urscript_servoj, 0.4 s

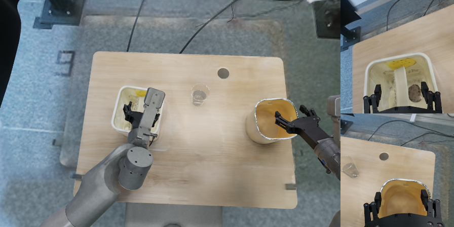R joints -7 16 23 -118 -10 55 50, 457 -325 235, 78 22 -59, 27 -96 0, 70. L joints -17 23 44 -112 -59 56 64, 475 113 183, 75 6 -66, -17 -94 -28, 70. Camera 262 19 890, 27 1 -96, 2 -100 0
servoj([-0.1183, 0.2707, 0.4015, -2.0562, -0.1794, 0.9640, 0.8665]) # right
rq_move(0) # right
servoj([-0.2922, 0.3965, 0.7615, -1.9538, -1.0274, 0.9858, 1.1250]) # left
rq_move(0) # left

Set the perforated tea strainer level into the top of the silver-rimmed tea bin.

servoj([-0.3006, 0.3733, 0.7744, -1.9190, -1.0231, 0.9922, 1.1541]) # left
rq_move(25) # left
